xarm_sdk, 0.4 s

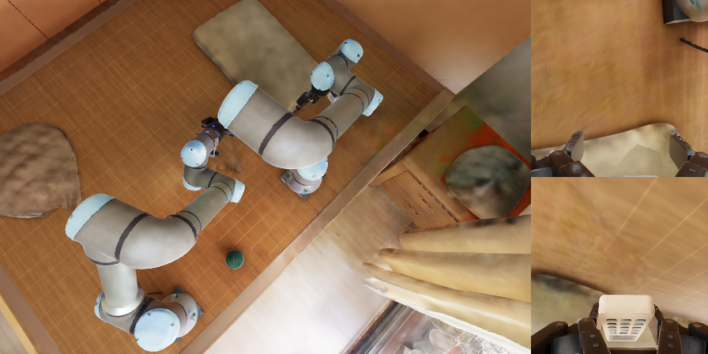R -385 302 96, -32 69 -65, -91 -42 0, 51. L -190 570 99, -18 -33 -92, -18 -91 37, 87. Camera 77 40 1141, -17 18 -97, 73 68 0
right.set_servo_cartesian([-385.0, 301.6, 96.3, -179.9, 49.3, -64.8])
right.set_gripper_position(495)
left.set_servo_cartesian([-189.9, 569.9, 98.9, 158.4, 6.0, -13.4])
left.set_gripper_position(845)

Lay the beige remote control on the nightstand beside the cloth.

right.set_servo_cartesian([-384.9, 301.7, 96.5, -180.0, 49.3, -64.8])
right.set_gripper_position(102)
left.set_servo_cartesian([-202.7, 572.8, 146.1, 171.5, 1.0, 5.9])
left.set_gripper_position(850)
